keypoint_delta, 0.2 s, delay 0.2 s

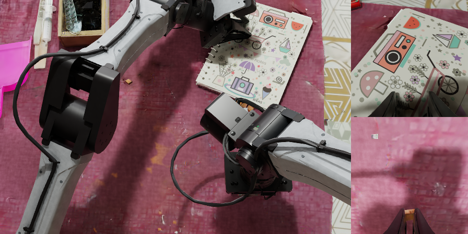R 83 803 185, -1 100 -3, 100 1 1, 10. L 86 816 512, 81 58 8, 9 1 -100, 30. Camera 840, -6 93 37, 100 6 0

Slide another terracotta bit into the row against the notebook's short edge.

R501501530513499497490499512 L497524499493509503493511494
